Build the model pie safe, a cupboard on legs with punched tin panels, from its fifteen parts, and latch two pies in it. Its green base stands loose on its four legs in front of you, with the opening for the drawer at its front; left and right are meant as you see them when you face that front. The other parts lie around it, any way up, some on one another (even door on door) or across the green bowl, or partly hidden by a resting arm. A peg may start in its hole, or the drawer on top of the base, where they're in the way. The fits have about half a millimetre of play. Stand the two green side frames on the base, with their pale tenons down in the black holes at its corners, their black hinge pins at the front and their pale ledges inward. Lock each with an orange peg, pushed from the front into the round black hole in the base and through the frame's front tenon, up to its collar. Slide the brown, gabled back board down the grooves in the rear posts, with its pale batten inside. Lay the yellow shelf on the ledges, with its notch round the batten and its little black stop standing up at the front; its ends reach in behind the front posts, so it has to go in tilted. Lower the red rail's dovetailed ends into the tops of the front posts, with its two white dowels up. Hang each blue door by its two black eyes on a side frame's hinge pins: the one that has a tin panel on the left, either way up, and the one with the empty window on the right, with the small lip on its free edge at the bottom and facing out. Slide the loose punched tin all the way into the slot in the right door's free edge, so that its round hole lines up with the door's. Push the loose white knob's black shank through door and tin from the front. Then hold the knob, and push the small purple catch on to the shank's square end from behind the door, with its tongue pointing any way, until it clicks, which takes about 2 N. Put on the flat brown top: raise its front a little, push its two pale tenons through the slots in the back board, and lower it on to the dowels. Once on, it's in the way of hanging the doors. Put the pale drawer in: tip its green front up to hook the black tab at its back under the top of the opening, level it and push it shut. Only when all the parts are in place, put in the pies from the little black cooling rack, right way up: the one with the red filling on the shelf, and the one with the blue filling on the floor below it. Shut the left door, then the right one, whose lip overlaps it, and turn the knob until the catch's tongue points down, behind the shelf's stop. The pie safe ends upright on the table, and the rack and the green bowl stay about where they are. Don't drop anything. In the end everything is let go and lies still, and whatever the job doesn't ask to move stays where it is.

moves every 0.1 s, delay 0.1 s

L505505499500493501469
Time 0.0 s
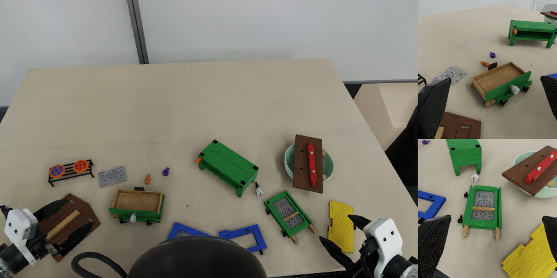C551 R569637307451541577584497554082e573622229 L437632311559516579581493442082e432629233

L510511498501486501469
L519517496501483502466
L524519496502483503481
L528523496501483503491
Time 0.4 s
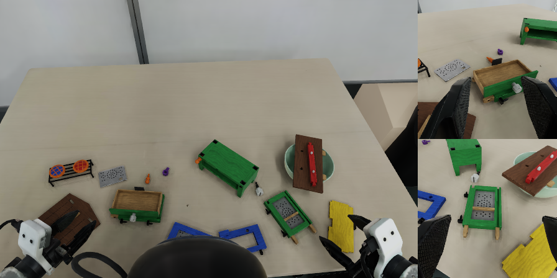C551 R569637307451541577584497554082e573622229 L441638309544516588590493456042e438633227

L529525496501482504500
L528525497501484504500
L525521498502487504500
L522517499501490503500
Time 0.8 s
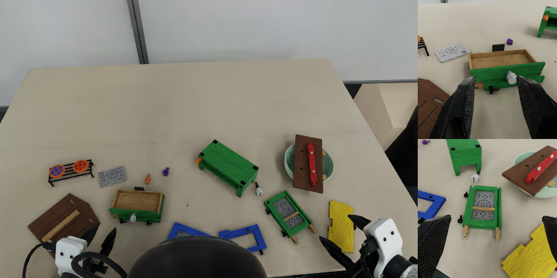C551 R569637307451541577584497554082e573622229 L449647308522517596598495478038e451637220

L516510500501495502500
L514509502501496501500
L512509503501496501500
L512510503501496500500
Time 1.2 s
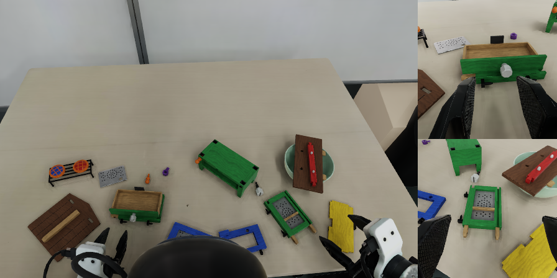C551 R569637307451541577584497554082e573622229 L453652308512517598599498488038e458639219

L511508503501498500500
L511506503501498500500
L511505503500498500500
L511505503500498500500
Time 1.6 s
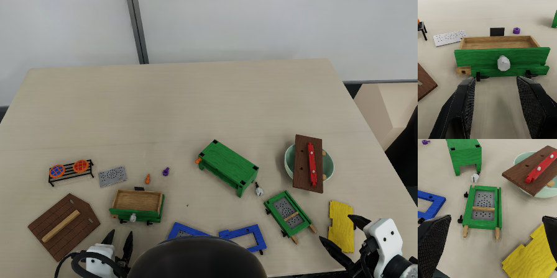C551 R569637307451541577584497554082e573622229 L455655309507517598600499493038e462639219

L511505503501498500500
L509503502
L508500501
L507498501
